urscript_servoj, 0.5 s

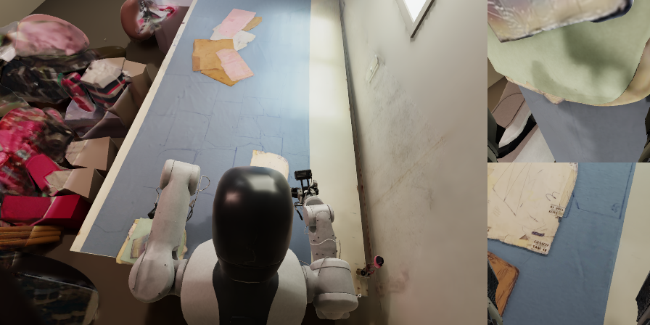R joints -89 -74 90 -127 -75 1 63, 462 -240 173, 83 12 -55, 17 -99 3, 120. L joints -24 -96 104 -92 -150 38 -28, 253 338 34, -51 16 -85, 81 -26 -53, 120. Camera -111 -5 1241, 54 3 -84, 4 -100 0
servoj([-1.5473, -1.2846, 1.5668, -2.2250, -1.3088, 0.0142, 1.0934]) # right
rq_move(0) # right
servoj([-0.4249, -1.6788, 1.8177, -1.5978, -2.6228, 0.6702, -0.4829]) # left
rq_move(0) # left

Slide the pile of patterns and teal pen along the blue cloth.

servoj([-0.4489, -1.6943, 1.8168, -1.6884, -2.5956, 0.5845, -0.4457]) # left
